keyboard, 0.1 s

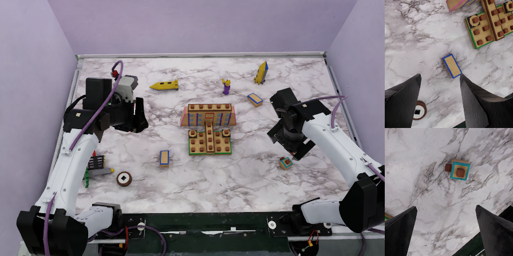R 312 818 393, 32 92 21, 63 -4 -77, 76. L -164 736 443, 43 70 57, 90 -26 -36, 49. Camera 944, 0 87 50, 100 0 0

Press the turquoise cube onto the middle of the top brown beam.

R> d2 f6 s2 i1 e1
